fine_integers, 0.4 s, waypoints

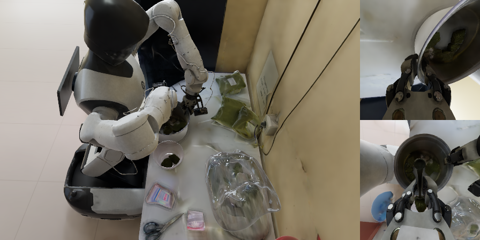R 222 9 217, -4 48 -88, 99 14 3, 14. L 328 88 109, -18 -19 -97, -87 -43 24, 7. Camera 311 -726 1147, -1 59 -81, 100 3 1
22194,908,21738,-17865,-20798,-4864,1359,32754,8773,10927,24564,-15149,-783,728

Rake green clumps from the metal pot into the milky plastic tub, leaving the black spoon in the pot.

22090,-3734,19373,-17540,-18603,-6669,0,32766,8757,10933,24569,-15144,-778,0
